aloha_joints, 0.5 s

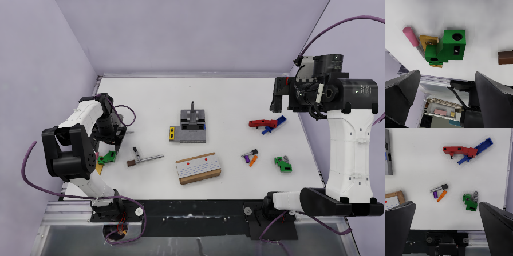R joints -1 80 111 -82 0 -3, 277 -307 343, 63 -1 -78, 0 -100 1, 90. L joints 6 102 73 -68 -10 12, 246 376 74, -16 16 -97, -11 -98 -15, 83. Camera -109 13 853, 51 -1 -86, -1 -100 1
[0.113, 1.775, 1.269, -1.193, -0.179, 0.215, 0.91, -0.024, 1.388, 1.934, -1.430, -0.006, -0.051, 0.99]

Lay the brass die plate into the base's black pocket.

[0.147, 1.779, 1.188, -1.108, -0.183, 0.240, 0.91, -0.024, 1.388, 1.934, -1.430, -0.006, -0.051, 0.99]
